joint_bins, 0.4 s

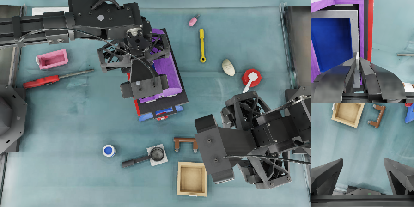R joints 17 -11 9 0 83 -1, -97 -148 268, -4 17 -99, 96 29 1, 60. L joints 13 16 -6 -1 82 88, 101 51 167, -1 5 -100, -27 96 5, 3. Camera -155 2 783, 26 0 -97, 1 -100 0

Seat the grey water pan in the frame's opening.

128 128 128 128 128 128 234 128 128 127 128 129 129 0
